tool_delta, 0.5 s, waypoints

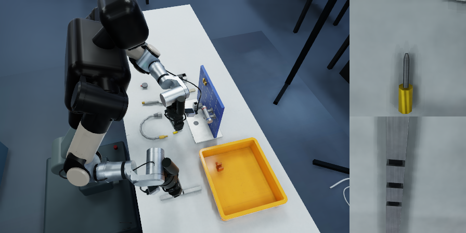R 4 1014 368, 29 95 9, -34 2 94, 36. L 1 1044 697, 1 100 1, 35 0 -94, 36. Camera 1114, 0 81 59, 100 0 0

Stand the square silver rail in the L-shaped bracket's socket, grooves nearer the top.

R507486497501499511501 L499500501500499500501
